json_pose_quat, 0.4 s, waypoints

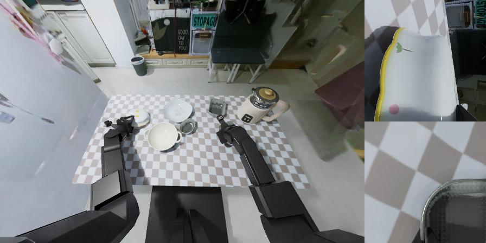R 478 -195 30, 43 2 -90, 40 -90 18, 2. L 551 341 53, 89 -21 -40, 35 -24 91, 48. Base. Camera 219 26 615, 50 2 -87, 2 -100 -1
{"right": {"position": [0.478, -0.195, 0.030], "rotation": [0.041, 0.949, 0.222, 0.219], "gripper": 0.002}, "left": {"position": [0.551, 0.341, 0.053], "rotation": [0.401, 0.693, 0.469, 0.373], "gripper": 0.048}, "base": [0.000, 0.000, 0.000]}

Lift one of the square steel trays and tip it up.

{"right": {"position": [0.479, -0.173, 0.097], "rotation": [-0.060, 0.955, 0.183, 0.227], "gripper": 0.000}, "left": {"position": [0.546, 0.342, 0.042], "rotation": [0.371, 0.714, 0.471, 0.361], "gripper": 0.072}}
